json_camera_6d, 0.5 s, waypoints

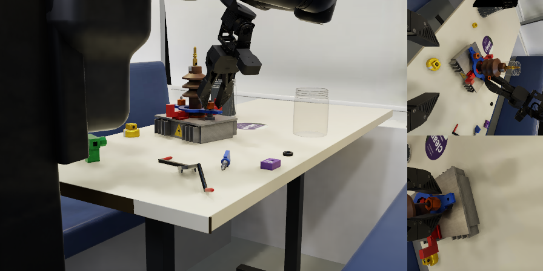R 22 -91 1352, -22 75 62, -90 8 -43, 38. L -311 -193 1365, 79 59 17, 6 21 -98, 84. Camera 297, 0 -98 -21
{"right": {"position": [0.022, -0.091, 1.352], "rotation": [0.374, 0.652, -0.660, -0.900, 0.083, -0.428], "gripper": 0.038}, "left": {"position": [-0.311, -0.193, 1.365], "rotation": [0.613, -0.780, -0.128, 0.059, 0.207, -0.976], "gripper": 0.084}}

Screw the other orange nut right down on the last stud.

{"right": {"position": [0.026, -0.094, 1.355], "rotation": [0.686, 0.600, -0.411, -0.607, 0.161, -0.778], "gripper": 0.031}, "left": {"position": [-0.311, -0.193, 1.365], "rotation": [0.613, -0.779, -0.129, 0.059, 0.208, -0.976], "gripper": 0.085}}
